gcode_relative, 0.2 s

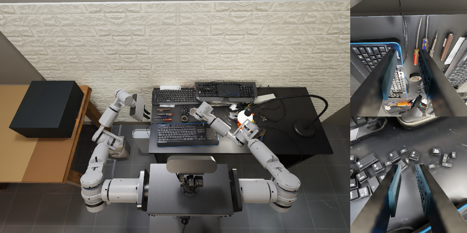R 605 -161 57, 54 -27 -80, -42 -91 2, 18. L 539 253 138, 7 -38 -92, 100 -1 8, 26. Camera -113 38 1283, 49 2 -87, 1 -100 -2

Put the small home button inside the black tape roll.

T1 G91 G1 X8.6 Y-52.2 Z1.4 A0.2 B-1.0 C-12.1 S18.5
T2 G91 G1 X0.0 Y0.0 Z0.0 A0.0 B0.0 C0.0 S25.5
